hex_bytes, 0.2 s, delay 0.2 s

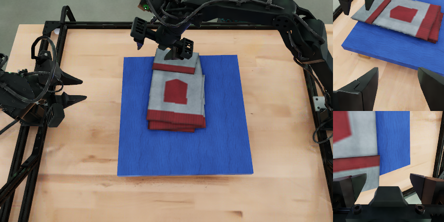R -52 665 473, -45 89 6, -88 -45 11, 80. L -227 593 312, 72 64 27, 33 3 -94, 39. Camera 801, -2 92 39, 100 2 0

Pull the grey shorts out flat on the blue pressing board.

8037EC8288008087F371F800800800800800800812
